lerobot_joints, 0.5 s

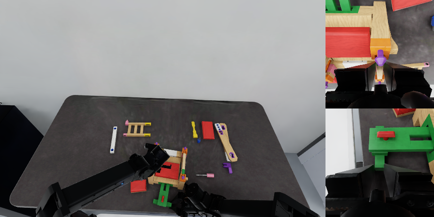R joints 60 84 22 15 -14 164, 125 -4 16, 9 70 -71, 99 -15 -2, 16. L joints -48 86 62 -42 -21 -37, 277 88 118, 51 -5 -86, 11 99 1, 12. Camera -55 41 886, 66 1 -75, 4 -100 2
{"right_j1.pos": 59.6, "right_j2.pos": 83.9, "right_j3.pos": 22.3, "right_j4.pos": 14.5, "right_j5.pos": -14.2, "right_j6.pos": 164.2, "right_grip.pos": 18, "left_j1.pos": -48.0, "left_j2.pos": 85.6, "left_j3.pos": 62.5, "left_j4.pos": -42.2, "left_j5.pos": -21.0, "left_j6.pos": -37.2, "left_grip.pos": 14}

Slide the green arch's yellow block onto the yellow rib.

{"right_j1.pos": 60.0, "right_j2.pos": 84.8, "right_j3.pos": 23.1, "right_j4.pos": 14.8, "right_j5.pos": -13.5, "right_j6.pos": 165.1, "right_grip.pos": 38, "left_j1.pos": -47.8, "left_j2.pos": 85.8, "left_j3.pos": 62.7, "left_j4.pos": -42.4, "left_j5.pos": -21.7, "left_j6.pos": -37.3, "left_grip.pos": 33}
